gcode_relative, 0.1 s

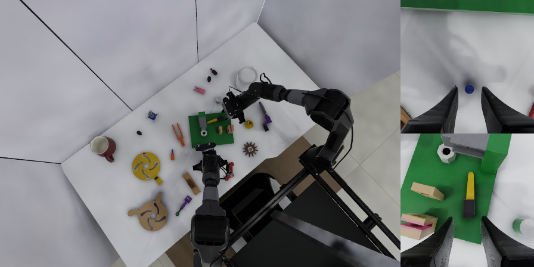R 383 -127 63, 15 49 -86, 96 -29 0, 32. L 255 75 21, -1 -1 -100, -49 -87 1, 28. Camera 240 140 1022, 15 -12 -98, -63 -78 0

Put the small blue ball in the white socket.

T2 G91 G1 X0.3 Y0.3 Z-0.5 A0.0 B0.0 C0.0 S28.3
